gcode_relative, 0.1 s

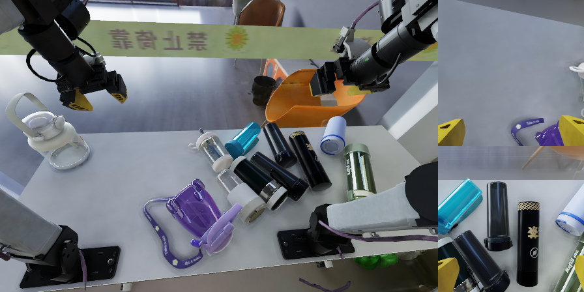R 279 -350 298, 47 1 -88, 3 -100 0, 94. L 319 236 246, 21 -11 -97, 17 -97 15, 75. Camera -95 -5 542, 64 -10 -76, -10 -99 5

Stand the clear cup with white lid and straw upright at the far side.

T2 G91 G1 X1.3 Y-13.6 Z-5.5 A-0.9 B0.6 C0.0 S93.7
